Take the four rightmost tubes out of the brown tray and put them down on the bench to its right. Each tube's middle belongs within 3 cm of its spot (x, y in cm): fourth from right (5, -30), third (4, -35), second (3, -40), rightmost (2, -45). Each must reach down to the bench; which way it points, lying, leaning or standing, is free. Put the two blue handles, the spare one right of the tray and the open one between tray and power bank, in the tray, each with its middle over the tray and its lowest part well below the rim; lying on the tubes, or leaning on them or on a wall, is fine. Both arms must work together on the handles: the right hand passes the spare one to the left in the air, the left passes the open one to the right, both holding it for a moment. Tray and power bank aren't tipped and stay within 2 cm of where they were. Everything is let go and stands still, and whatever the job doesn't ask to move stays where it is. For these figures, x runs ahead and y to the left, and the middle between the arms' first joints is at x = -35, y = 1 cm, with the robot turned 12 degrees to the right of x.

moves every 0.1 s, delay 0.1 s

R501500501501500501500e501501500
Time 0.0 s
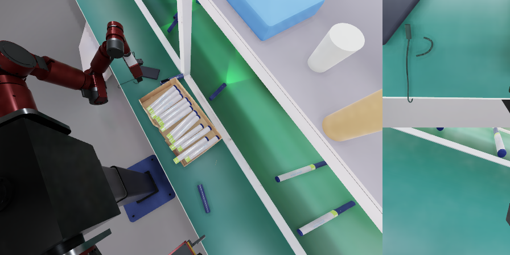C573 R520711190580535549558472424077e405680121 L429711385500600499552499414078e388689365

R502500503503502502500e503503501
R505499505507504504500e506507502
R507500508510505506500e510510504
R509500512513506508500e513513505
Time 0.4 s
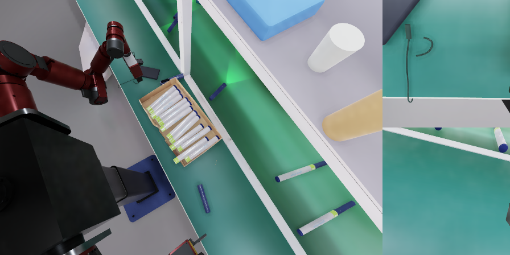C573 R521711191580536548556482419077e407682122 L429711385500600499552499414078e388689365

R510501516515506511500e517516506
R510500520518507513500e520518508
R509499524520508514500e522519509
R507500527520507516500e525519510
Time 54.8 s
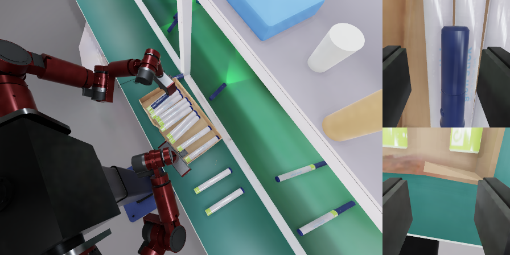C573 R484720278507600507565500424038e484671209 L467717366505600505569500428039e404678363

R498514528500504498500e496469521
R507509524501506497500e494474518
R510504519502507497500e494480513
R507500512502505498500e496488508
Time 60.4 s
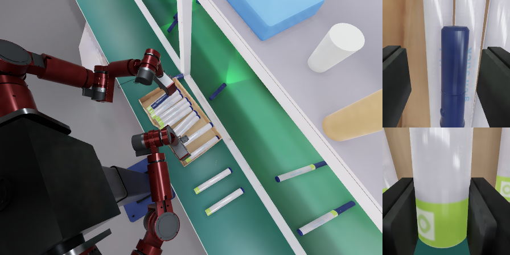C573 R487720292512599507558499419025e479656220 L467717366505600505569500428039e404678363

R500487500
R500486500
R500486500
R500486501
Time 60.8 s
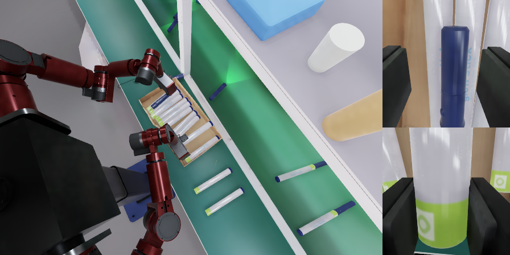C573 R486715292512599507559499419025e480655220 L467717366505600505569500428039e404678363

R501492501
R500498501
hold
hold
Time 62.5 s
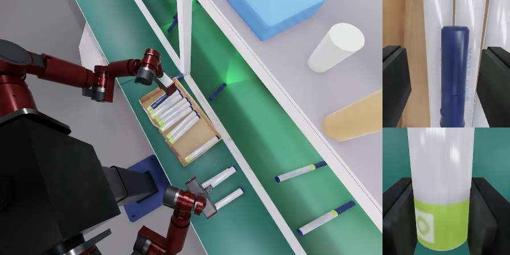C573 R513724238511599508554501416025e477693187 L467717366505600505569500428039e404678363

R503503484e496505493
R500501497
hold
hold
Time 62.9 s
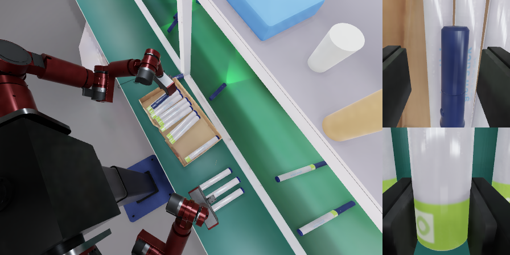C573 R515726231511599506550500414025e475696183 L467717366505600505569500428039e404678363

hold
R500504500
R500507500
R500507499
R500507499
R499506499
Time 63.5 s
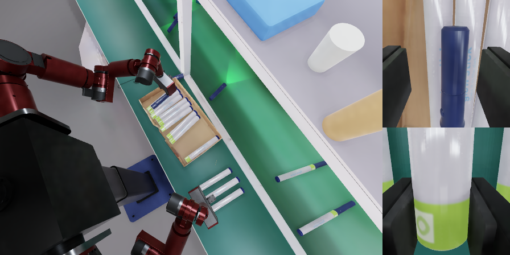C573 R515728231511599506550500414025e475697182 L467717366505600505569500428039e404678363

R499506499
R500505499
R500505499
R500504500
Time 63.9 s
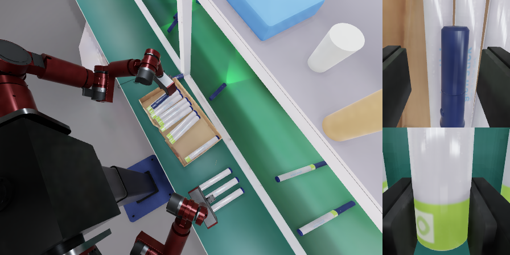C573 R515730231511599506550500414025e474697181 L467717366505600505569500428039e404678363

R500504500
R500504500
R500504499
R500503499
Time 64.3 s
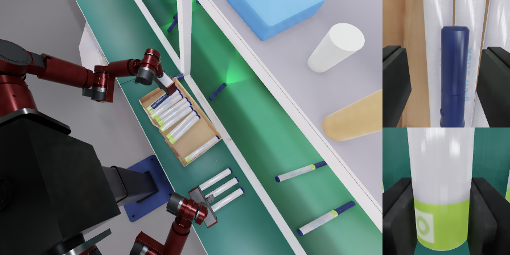C573 R515732231511599506550500414025e474698181 L467717366505600505569500428039e404678363

R500502500
R500502500
R500502500
R500503499
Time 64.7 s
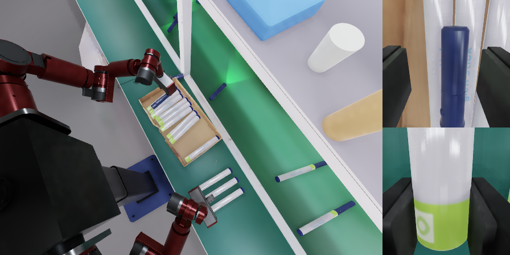C573 R515733231511599506550500414025e473698180 L467717366505600505569500428039e404678363

R500503499
R500503500
R500502500
R500502499
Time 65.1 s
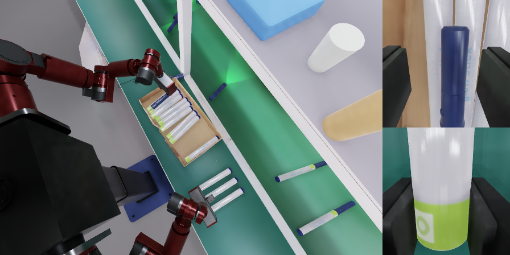C573 R515734231511599506550500414025e473698180 L467717366505600505569500428039e404678363

R500503500
R500503500
hold
hold
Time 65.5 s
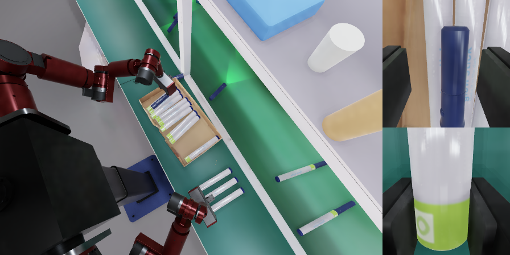C573 R515735231511599506550500414025e473698180 L467717366505600505569500428039e404678363

hold
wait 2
R500500500500501501514
R500500500500501501514
R500500500500500500506
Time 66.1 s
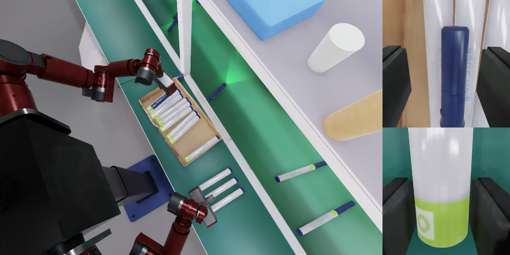C573 R515735230510599506550500413035e473698180 L467717366505600505569500428039e404678363

hold
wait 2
R500495500
R500490500
R500488501
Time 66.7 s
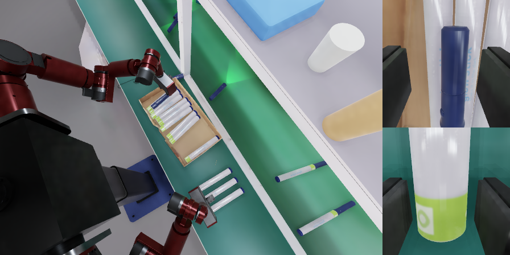C573 R514734230510599505550500413038e473698180 L467717366505600505569500428039e404678363

R500488501
R500488502
R500489502
R500489504
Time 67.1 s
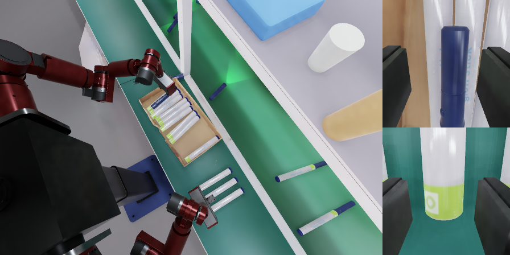C573 R514729230510599505550500414038e475697182 L467717366505600505569500428039e404678363

R500489505
R499490507
R499491508
R499495505
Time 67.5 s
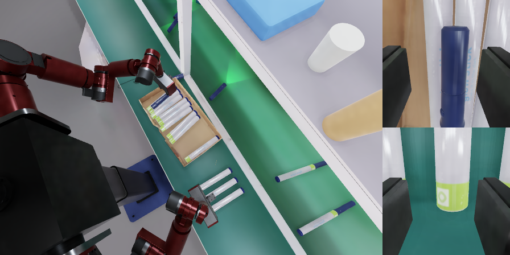C573 R514725233510599506550500413038e476695185 L467717366505600505569500428039e404678363

R500498502
hold
hold
R499499510501499500500e502498503
R494495537503494499500e508490513
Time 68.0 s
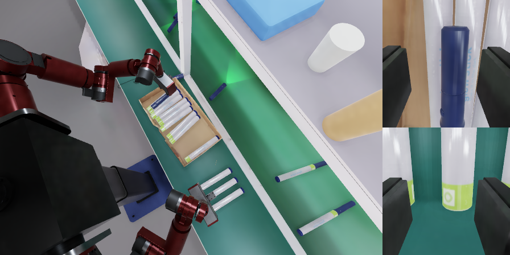C573 R514724234510599506550500414038e477694187 L467717366505600505569500428039e404678363

R487490566504490497500e515479524
R480487582504489496500e519468534
R476488584502491496500e518460539
R477491575501495496500e515455540
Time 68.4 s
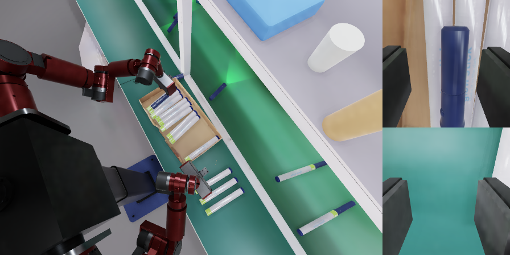C573 R506721263512598513561503421038e482684197 L467717366505600505569500428039e404678363

R485493560500500495500e511454535
R495494544500504495500e506458530
R503494531501506495500e502467522
R505495517501504496500e500479513
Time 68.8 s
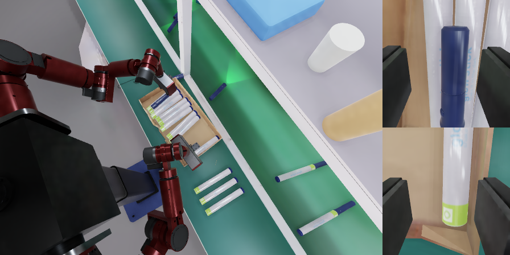C573 R500719286517598514560501420038e486668210 L467717366505600505569500428039e404678363

R504497506e500491505
R501499501
hold
hold
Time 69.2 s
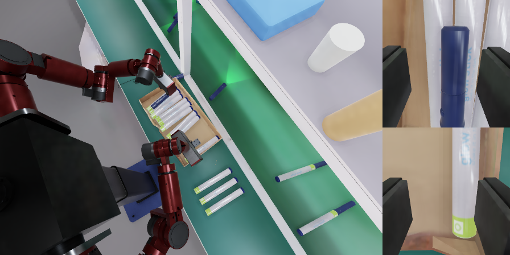C573 R501718289520597514558500419038e486664213 L467717366505600505569500428039e404678363

hold
R501505500
R501510499
R500512498
R500513498
R500513498
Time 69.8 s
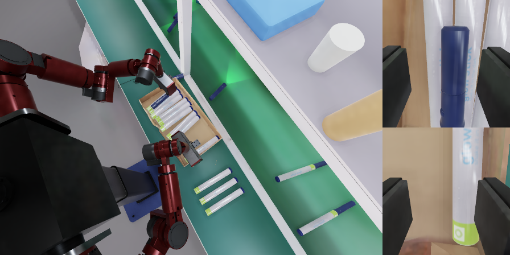C573 R501721289520597514558500418038e485665212 L467717366505600505569500428039e404678363

R500512499
R501512498
R502512497
R502508498e495505500
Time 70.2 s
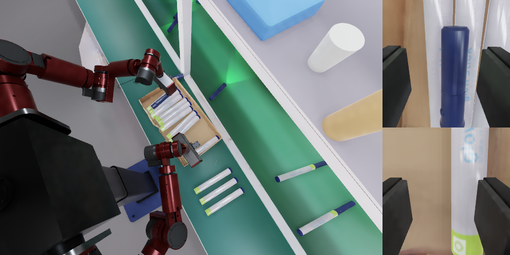C573 R501726288520597514558500418038e484667211 L467717366505600505569500428039e404678363

R501504499e494503501
R498503500
R499502499
R500502499
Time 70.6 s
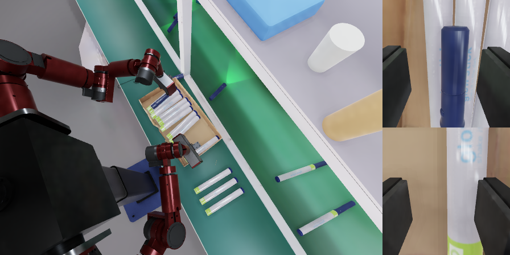C573 R502728288520597514558500418038e483669211 L467717366505600505569500428039e404678363

R500502499
R497501505
R493501510
R495500507
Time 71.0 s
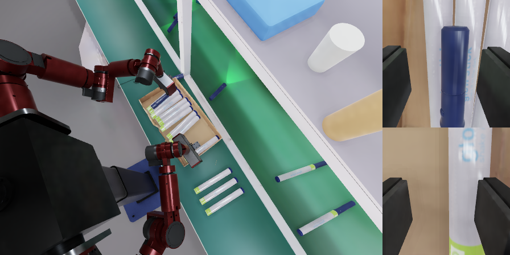C573 R501729289520597514558500418038e482669212 L467717366505600505569500428039e404678363

R495500507
R493500509
R495500507
R495499506
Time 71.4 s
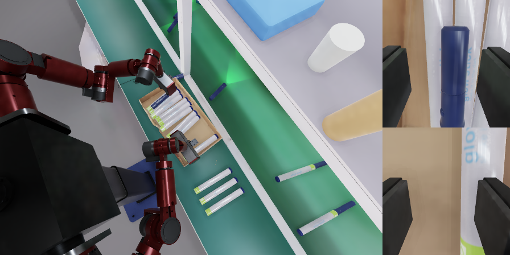C573 R499729292520597514558500418038e479666215 L467717366505600505569500428039e404678363

R494500507
R494500508
R497494504
R500489500
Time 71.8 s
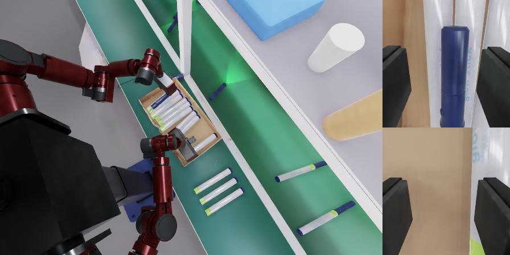C573 R497729295520597514558500418038e477664217 L467717366505600505569500428039e404678363

R504489496
R506491492
R507492491
R507493491
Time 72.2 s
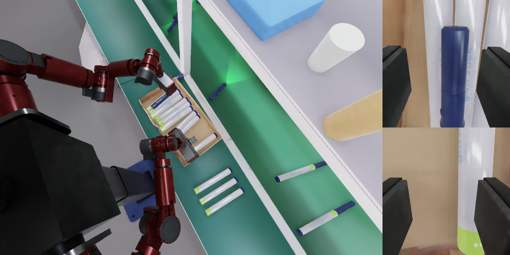C573 R498724293520597514558500419038e480664216 L467717366505600505569500428039e404678363

R504496495
R502499498
hold
hold
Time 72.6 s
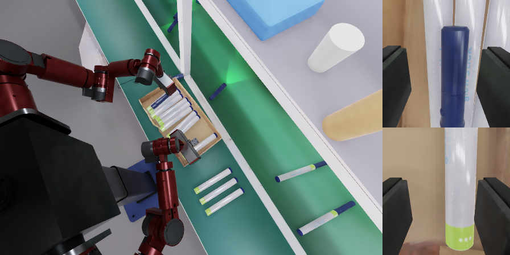C573 R499723291520597514558500419038e482665214 L467717366505600505569500428039e404678363

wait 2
R498505497498500503500
R496508493496500505500
R498505496497500503500
R498505496498499503500
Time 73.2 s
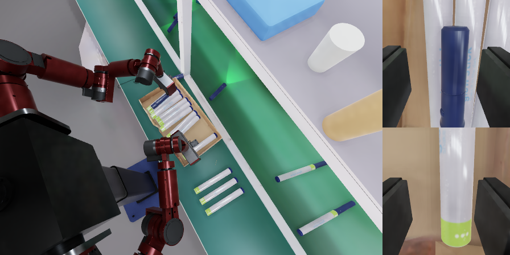C573 R499725289516598511558499418038e482665215 L467717366505600505569500428039e404678363

R497506495498499504500
R498506495497500504500
R498505495497500503500
R497504496498500503500
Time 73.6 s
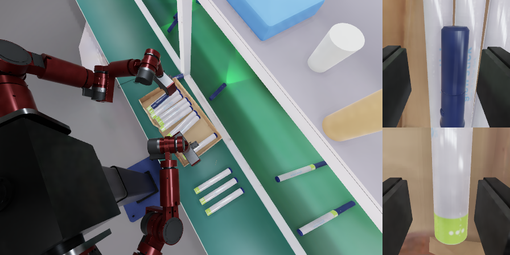C573 R498727287511599507558499419038e481664216 L467717366505600505569500428039e404678363

R497505496498500503500
R498504497498500503500
R499504498
R499504499
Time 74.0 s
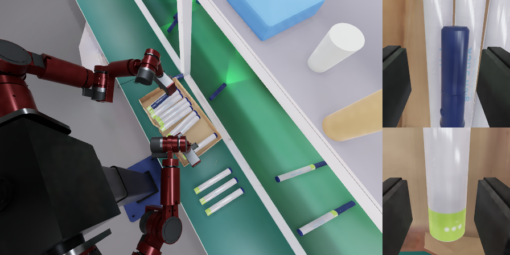C573 R497729285506600504558499419038e480663216 L467717366505600505569500428039e404678363

R499504499
R500504499499500501500
R500504498
R499503499
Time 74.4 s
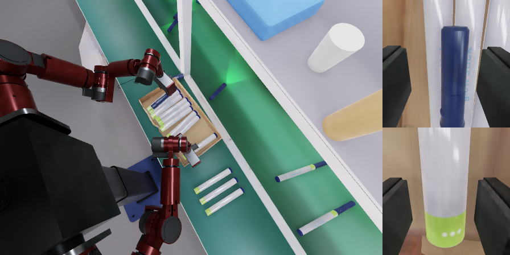C573 R497731285505600503558499419038e480663216 L467717366505600505569500428039e404678363

R499503499
R500502500
R500502500
R500502500
